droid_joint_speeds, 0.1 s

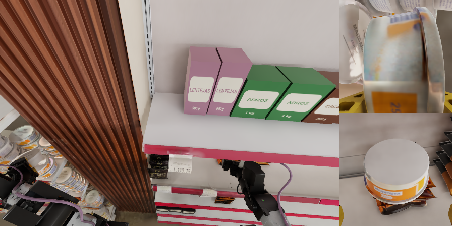R joints 11 46 31 -13 18 9, 298 -306 194, 89 -14 -44, -16 -99 0, 93. L joints 75 89 51 11 36 -74, 205 703 183, 76 55 -36, 28 22 93, 48. Camera -56 29 852, 71 3 -71, 6 -100 3

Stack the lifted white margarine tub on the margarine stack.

[-0.08, 0.23, -0.13, 0.47, -0.07, -0.05, 0.00, -0.07, 0.31, 0.20, 0.13, -0.07, -0.03, 0.95]
